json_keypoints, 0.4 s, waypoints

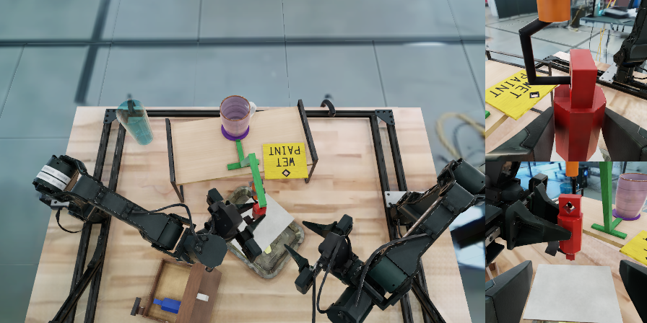R -124 -109 278, 60 74 -30, 77 -64 -2, 64. L -58 -18 250, 58 -78 -24, -80 -59 1, 32. Camera -312 4 1072, 43 1 -91, 1 -100 -1
{"right": {"points": [-196.0, -197.3, 314.3, -156.0, -81.7, 279.4, -91.1, -135.6, 277.5]}, "left": {"points": [-127.2, 75.4, 278.9, -79.0, -33.8, 249.9, -37.2, -2.9, 249.6]}}

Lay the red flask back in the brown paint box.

{"right": {"points": [-195.9, -197.3, 314.4, -156.5, -81.3, 279.5, -90.7, -135.9, 277.4]}, "left": {"points": [-129.3, 73.3, 283.8, -76.3, -32.4, 254.7, -43.8, -8.2, 254.5]}}
